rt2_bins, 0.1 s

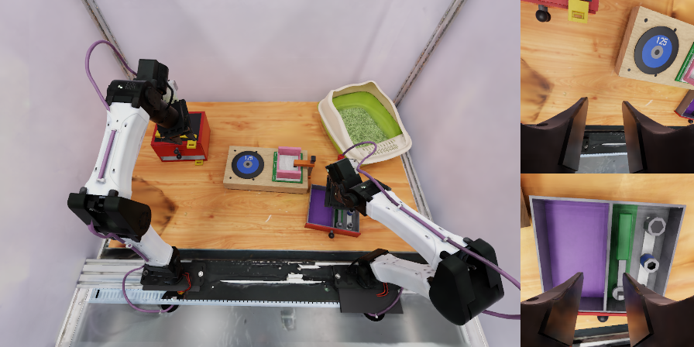R 227 -228 78, 49 -9 -87, -13 -99 3, 42. L 347 254 272, 43 -11 -90, 18 -96 20, 39. Camera -115 11 854, 50 2 -86, 2 -100 -2

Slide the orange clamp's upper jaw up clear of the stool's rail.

0 133 131 131 128 127 128 98 128 128 128 128 128 128 137
